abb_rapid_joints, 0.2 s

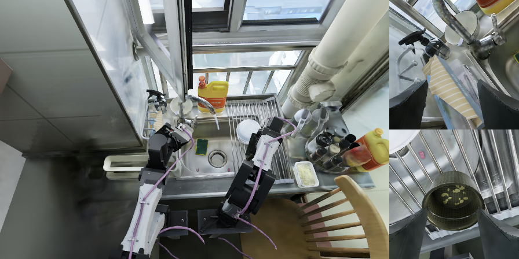R joints -33 89 62 -47 -2 -8, 246 -295 74, 24 -12 -96, -43 -90 1, 61. L joints -11 48 37 -4 7 37, 318 77 228, 92 -29 -26, -39 -73 -55, 59. Camera -114 -4 982, 50 -2 -87, -4 -100 0
T_ROB_R: MoveAbsJ [-32.9,89.1,61.9,-46.9,-1.7,-7.6], vmax, fine, tool0;
T_ROB_R: g_MoveTo 60.6;
T_ROB_L: MoveAbsJ [-10.7,47.8,36.5,-4.3,7.0,37.2], vmax, fine, tool0;
T_ROB_L: g_MoveTo 59.4;

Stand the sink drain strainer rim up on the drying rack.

T_ROB_R: MoveAbsJ [-33.1,88.7,62.7,-47.6,-1.8,-7.6], vmax, fine, tool0;
T_ROB_R: g_MoveTo 60.1;
T_ROB_L: g_MoveTo 60.5;
